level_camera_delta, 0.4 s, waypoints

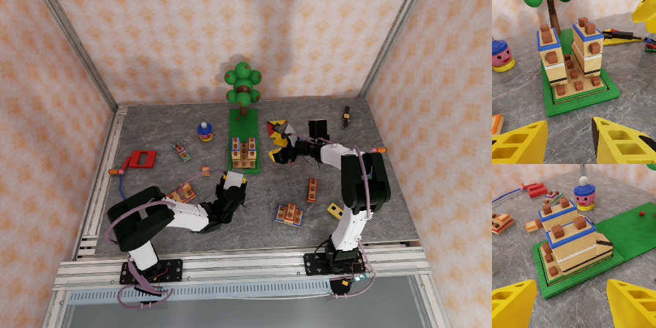R 110 845 586, -88 40 27, 36 16 92, 61. L -36 871 466, 18 36 92, 97 8 -22, 37. Camera 956, 0 85 52, 100 0 0

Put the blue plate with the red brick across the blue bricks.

R511473483476527481501 L501464503511497489499
